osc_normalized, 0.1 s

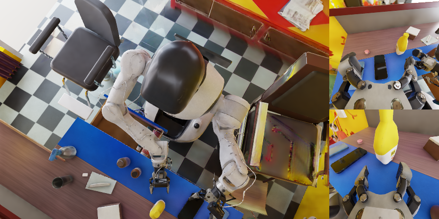R 498 161 942, 84 51 -20, 51 -86 -4, 83. L 452 348 1082, 93 -25 -26, -25 -97 1, 120. Camera 284 68 2112, -17 -10 -98, -49 87 0

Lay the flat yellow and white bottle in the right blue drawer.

[0.013, 0.012, 0.011, -0.013, -0.025, -0.014, -0.39, 0.000, 0.000, 0.000, 0.000, 0.000, 0.000, -1.00]
